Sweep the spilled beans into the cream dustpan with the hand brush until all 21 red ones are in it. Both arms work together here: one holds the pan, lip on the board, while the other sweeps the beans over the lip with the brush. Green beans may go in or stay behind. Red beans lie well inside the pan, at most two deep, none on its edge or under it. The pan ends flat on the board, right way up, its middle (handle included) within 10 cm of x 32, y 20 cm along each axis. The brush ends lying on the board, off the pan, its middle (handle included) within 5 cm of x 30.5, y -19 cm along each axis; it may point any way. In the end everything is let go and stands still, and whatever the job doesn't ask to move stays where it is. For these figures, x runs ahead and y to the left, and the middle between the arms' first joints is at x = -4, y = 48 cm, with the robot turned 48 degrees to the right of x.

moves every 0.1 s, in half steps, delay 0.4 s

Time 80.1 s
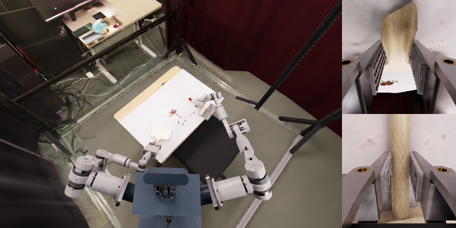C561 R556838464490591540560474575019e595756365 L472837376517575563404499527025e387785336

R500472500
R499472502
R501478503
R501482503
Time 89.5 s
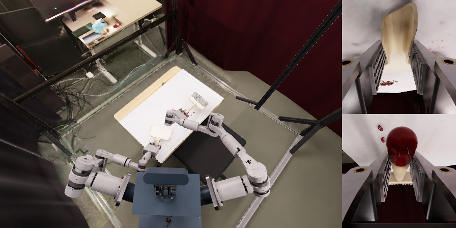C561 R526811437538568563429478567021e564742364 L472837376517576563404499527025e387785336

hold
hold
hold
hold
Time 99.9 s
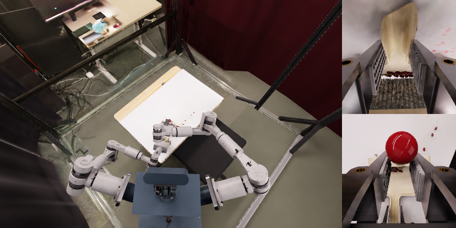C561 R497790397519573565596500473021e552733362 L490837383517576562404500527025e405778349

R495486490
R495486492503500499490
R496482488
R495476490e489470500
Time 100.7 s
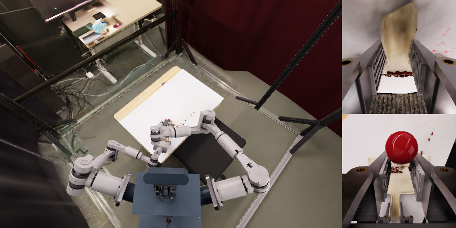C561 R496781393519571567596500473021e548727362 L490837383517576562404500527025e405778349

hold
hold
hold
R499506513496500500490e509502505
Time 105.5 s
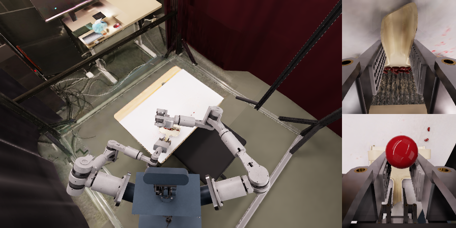C561 R495790398513588545596499473021e556726367 L490837383517576562404500527025e405778349

R495478485
R495476485505500498490
R497474490
R496472494
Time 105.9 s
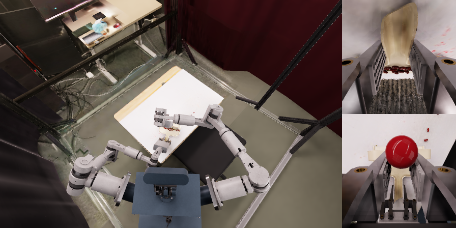C561 R495785396513588546596500473021e555721367 L490837383517576562404500527025e405778349

R497478497e500470504
R499482497e500470504
R501488503
R499496502
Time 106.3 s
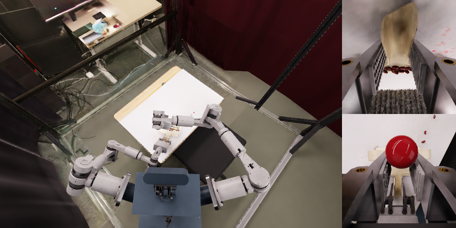C561 R494780393514587548596499473021e553719366 L490837383517576562404500527025e405778349

hold
hold
hold
R503498514499500502490e507504503
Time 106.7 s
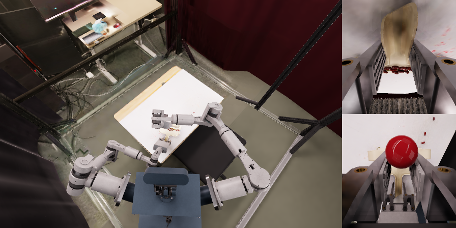C561 R493777393514587548596500473021e553715367 L490837383517576562404500527025e405778349

R511494549498506506490e522512510
R528494596495512509490e539522517
R558498635494518511490e554532522
R598506659493524508490e564540522
R638518661492526503490e569542520
R663532645491526501490e572540519
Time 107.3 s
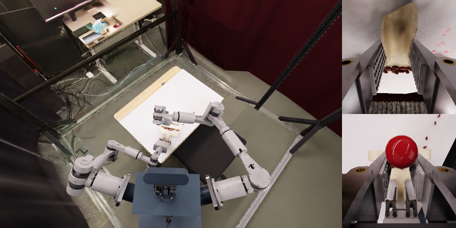C561 R494776401512587547596502471021e556716368 L490837383517576562404500527025e405778349

R667540617490522498490e567534515
R643536580493516497490e552528509
R593524542495510496490e533518504
R537512514496506499490e510506502
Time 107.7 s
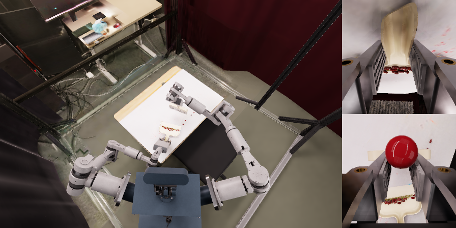C561 R517777433516590541590504457021e568723372 L490837383517576562404500527025e405778349

R506502502
hold
hold
hold
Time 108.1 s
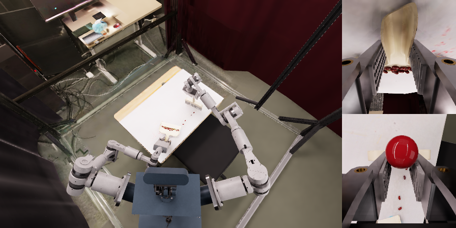C561 R542784448522591534585499447021e578729374 L490837383517576562404500527025e405778349

hold
R500502500 L504500500500504500490
R500504500 L509500499500506500490
R500506500 L513500501500510500490
R500506500 L515500499499512502490
R500506500 L515500499499512502490
L511500500500506500490
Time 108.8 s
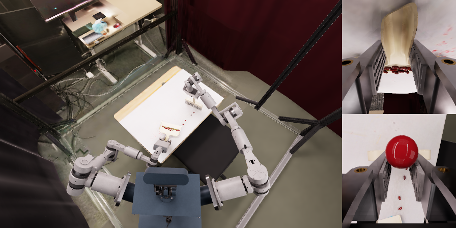C561 R543784448522591534585499447021e577728374 L491837384518576562404500528025e405777349

R500502500 L508498501500506500490
R498504499 L511500498500508500490e499484519
R500504500 L511500500500508500490e499484519
R500504500 L510498502500508500490
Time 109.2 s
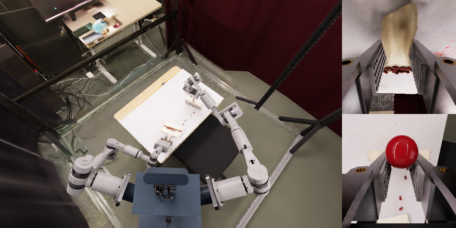C561 R542785448522591534585500447021e577729374 L494837384522577560406499535025e405776351

R500504500502498501490 L508498501500508500490
R500504500 L508500501500506500490
L506500500500506500490
R500502500 L507500498
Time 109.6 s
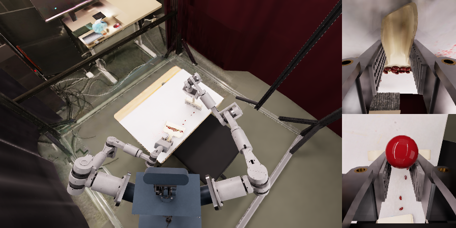C561 R542785448522591534585500447021e577729374 L496837383525577559408500540025e404774354

R500504500 L506500500500504500490
L506500500
L504500500499504502490
R500502500 L504500500
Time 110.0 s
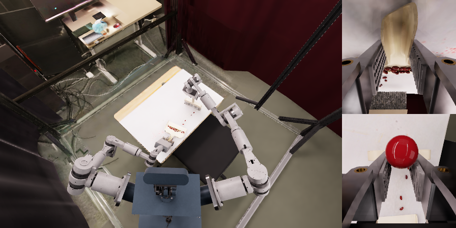C561 R541786448521591535585501448021e578730374 L498837383528577557410500545025e404773355

L506498500500504500490
R500502500 L504500500
L502500501500504500490
R500502500 L504500500e500488511
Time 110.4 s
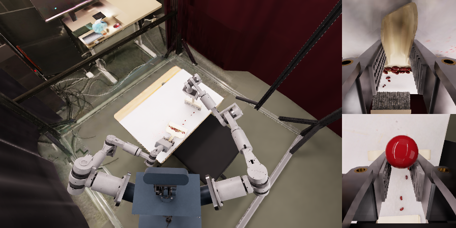C561 R541786448521591535585501448021e578730374 L499837383530577556412500547025e404772356

L504500501500502500490e502488511
R500502500 L506500500500504500490
R500502500 L505500498500504500490
R500502500 L504500500500504500490
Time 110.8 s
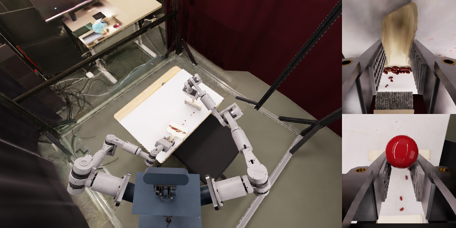C561 R542786448521591535585501448021e578730374 L500837383531577555413500549025e404771356

R500502500 L504500501
hold
hold
hold
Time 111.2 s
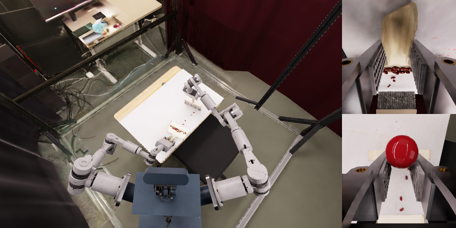C561 R542787448521591535585501448021e578731374 L501837383532577555414500551025e404770358

hold
R500506500
R499512497
R498520495501500498490
R498524495
R494520487
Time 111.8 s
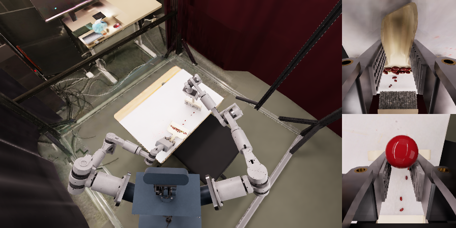C561 R542787448521591535585501448021e578731374 L501837383533577554414500552025e404770358

R491516484
R488510481
R485504477
R484502475
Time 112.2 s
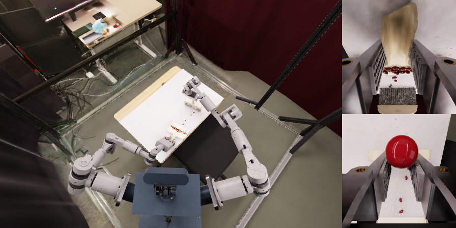C561 R541791447522591536585500448021e578734373 L501837383533577554415500552025e404770358

R484502475
R486502475
R486502475
R485502477
